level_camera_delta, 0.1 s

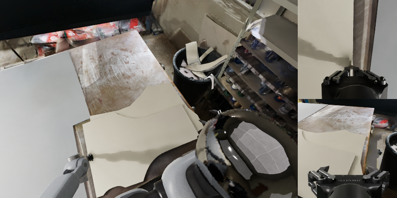R 350 938 492, -54 58 61, 75 1 66, 102. L -381 1069 267, -17 91 39, -94 -2 -35, 9. Camera 1119, 0 84 55, 100 0 0

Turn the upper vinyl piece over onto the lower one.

L495462502499500506491
